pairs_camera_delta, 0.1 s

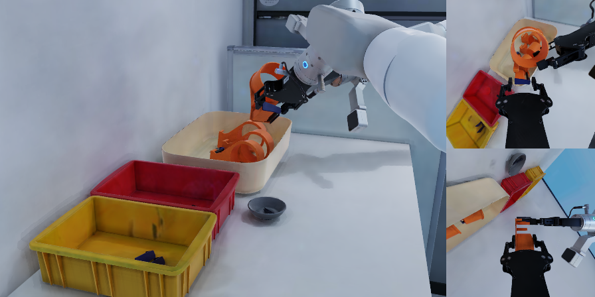R 134 -118 1023, -83 35 -42, 32 -31 -89, 48. L 100 -88 960, -35 36 86, 94 14 33, 51. Camera 453, 0 -94 -35

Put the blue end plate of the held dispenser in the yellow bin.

R: position x=+0 y=+0 z=+0 rotation rx=+0.0 ry=+0.0 rz=+0.0 grip=-44 | L: position x=+0 y=+2 z=+3 rotation rx=-0.1 ry=+0.2 rz=+0.0 grip=-41
